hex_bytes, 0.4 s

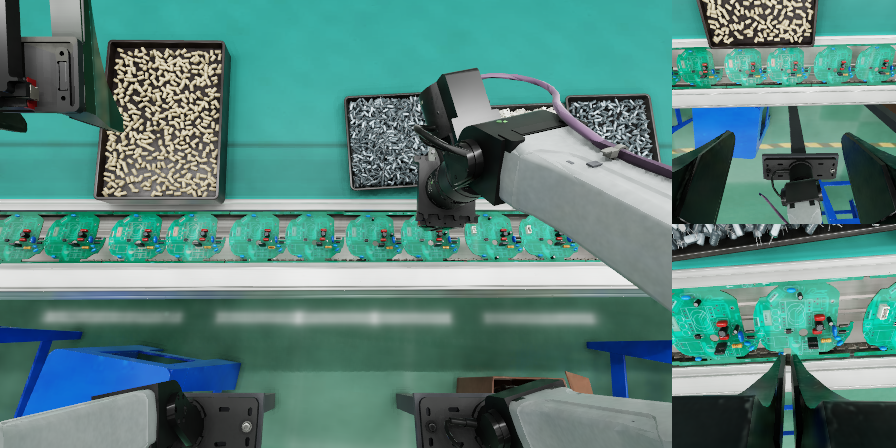R 146 500 225, 2 95 31, 100 0 -6, 5. L -245 250 217, 2 89 46, 100 -1 -1, 87. Camera 558, 0 91 41, 100 0 0

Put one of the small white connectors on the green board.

7A38128CD7B27E680AF9D800800800800800800000
